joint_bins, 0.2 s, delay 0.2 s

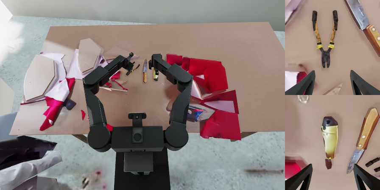R joints -90 16 100 -56 79 37 -70, 634 -139 116, 17 0 -99, -3 100 -1, 69. L joints 89 -17 -102 53 97 0 -59, 650 88 110, 29 -20 -94, -58 -81 -1, 57. Camera -193 -36 1201, 47 1 -88, -1 -100 -2

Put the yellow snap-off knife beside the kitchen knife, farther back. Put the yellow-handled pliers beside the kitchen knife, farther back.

128 128 128 128 127 128 128 180 128 128 128 128 128 128 128 149
